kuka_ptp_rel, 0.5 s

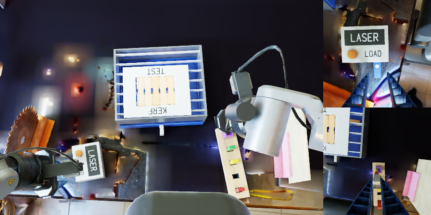R joints -73 -72 72 -126 -68 73 -25, 346 -180 198, 22 5 -97, 19 -98 0, 14. L joints -7 84 -42 -120 -104 -41 -42, 211 280 61, 7 -34 -94, -98 -19 -1, 35. Camera 134 2 1142, 25 1 -97, 2 -100 0

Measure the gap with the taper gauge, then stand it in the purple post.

R: PTP_REL {A1 1.24, A2 -0.73, A3 0.58, A4 -0.12, A5 1.15, A6 -1.17, A7 -0.37}
R: GRIP(0.0)
L: PTP_REL {A1 -0.57, A2 -1.72, A3 -0.84, A4 1.60, A5 -0.54, A6 -0.83, A7 0.45}
L: GRIP(36.0)
